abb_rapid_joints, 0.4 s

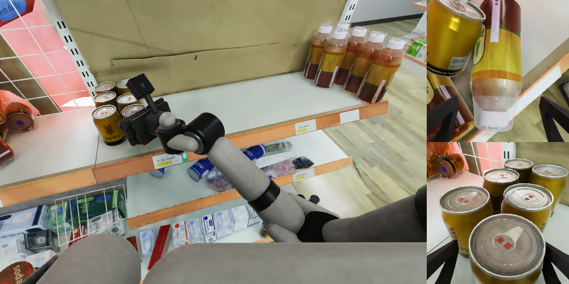R joints -6 -9 -51 -110 7 48 3, 485 270 80, 56 78 -29, 80 -60 -5, 79. L joints 45 66 90 -88 18 26 -94, 281 657 97, 64 -17 -75, -38 -92 -11, 82. Torso joints 621. Base. Camera 61 59 422, 70 1 -71, 0 -100 -2
T_ROB_R: MoveAbsJ [-5.8,-8.9,-51.4,-110.5,7.0,47.7,2.7], vmax, fine, tool0;
T_ROB_R: g_MoveTo 79.4;
T_ROB_L: MoveAbsJ [44.6,66.1,89.8,-88.5,17.5,26.1,-93.6], vmax, fine, tool0;
T_ROB_L: g_MoveTo 82.3;
Set_torso [621.2];
Set_base [0.0,0.0,0.0];

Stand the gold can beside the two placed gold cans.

T_ROB_R: MoveAbsJ [-5.9,-5.8,-51.6,-116.0,8.7,50.4,3.0], vmax, fine, tool0;
T_ROB_R: g_MoveTo 81.3;
T_ROB_L: g_MoveTo 83.7;
Set_base [-0.1,0.0,0.0];
